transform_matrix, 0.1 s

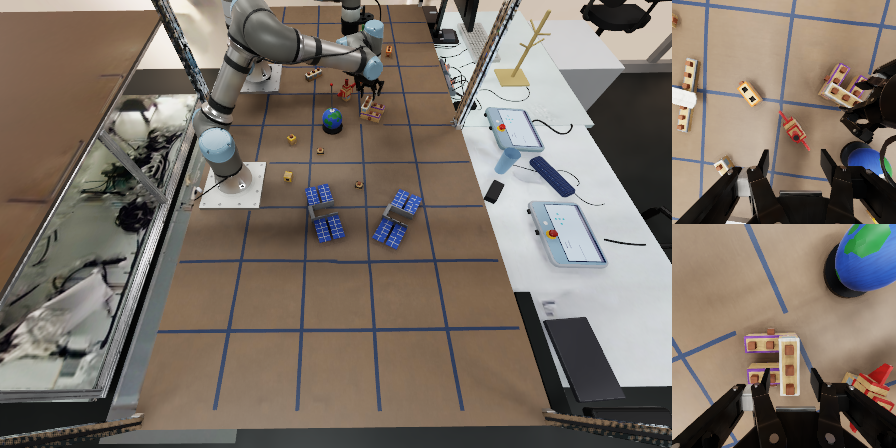R 586 80 92, 1 1 -100, -91 41 0, 55. L 496 202 209, 0 0 -100, 15 -99 0, 67. Camera 434 -1131 991, -1 49 -87, 100 -1 -1
right matrix: -0.410 -0.912 0.007 0.586 -0.912 0.410 0.006 0.080 -0.008 -0.004 -1.000 0.092; gripper: 0.055
left matrix: 0.989 0.149 0.003 0.496 0.149 -0.989 0.002 0.202 0.003 -0.002 -1.000 0.209; gripper: 0.067

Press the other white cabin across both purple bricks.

right matrix: -0.410 -0.912 0.011 0.586 -0.912 0.410 0.008 0.080 -0.011 -0.007 -1.000 0.098
left matrix: 0.989 0.148 0.003 0.495 0.148 -0.989 0.003 0.202 0.003 -0.003 -1.000 0.209
